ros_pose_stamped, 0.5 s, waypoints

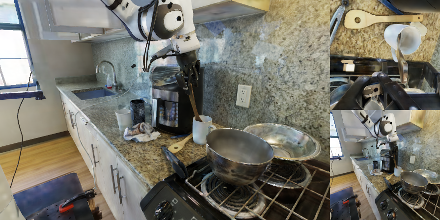R 640 47 290, 34 7 -94, 92 18 34, 57. Camera 138 -416 427, 58 75 -32, 78 -62 -1
pose: {position: {x: 0.6400, y: 0.0466, z: 0.2895}, orientation: {x: 0.624, y: 0.761, z: 0.135, w: 0.112}}
gripper: {position: 0.0567}

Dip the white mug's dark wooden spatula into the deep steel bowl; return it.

pose: {position: {x: 0.6115, y: 0.0410, z: 0.3621}, orientation: {x: 0.626, y: 0.759, z: 0.139, w: 0.115}}
gripper: {position: 0.0602}
